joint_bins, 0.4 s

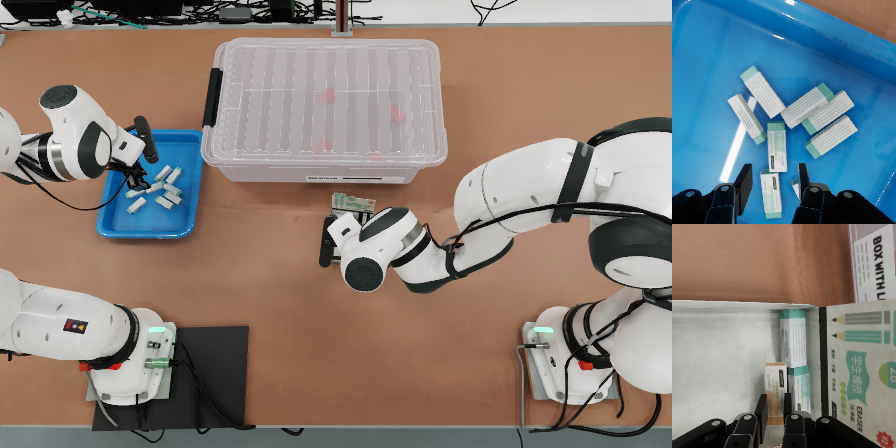R joints 52 27 18 -126 -71 139 47, 269 -36 36, 54 -4 -84, 83 -12 54, 18. L joints -11 2 13 -155 -1 157 71, 407 554 64, -1 -1 -100, -92 -39 1, 42. Camera -82 21 1040, 35 1 -94, 0 -100 -1

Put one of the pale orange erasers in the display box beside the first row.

129 129 128 128 132 123 127 0 128 128 128 128 128 128 128 120
